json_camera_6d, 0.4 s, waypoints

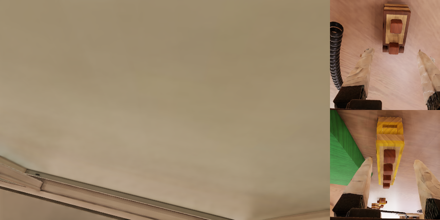R 74 3 996, 33 44 84, 1 -89 46, 49. L 691 56 972, -1 46 89, -49 -77 40, 48. Camera 952, 0 -46 -89
{"right": {"position": [0.074, 0.003, 0.996], "rotation": [-0.945, 0.141, 0.294, 0.011, -0.888, 0.459], "gripper": 0.049}, "left": {"position": [0.691, 0.056, 0.972], "rotation": [-0.870, 0.435, -0.233, -0.493, -0.773, 0.400], "gripper": 0.048}}

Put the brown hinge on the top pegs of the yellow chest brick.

{"right": {"position": [-0.055, 0.047, 0.937], "rotation": [-0.994, 0.010, 0.112, 0.043, -0.887, 0.459], "gripper": 0.050}, "left": {"position": [0.691, 0.056, 0.972], "rotation": [-0.870, 0.435, -0.233, -0.493, -0.773, 0.399], "gripper": 0.049}}
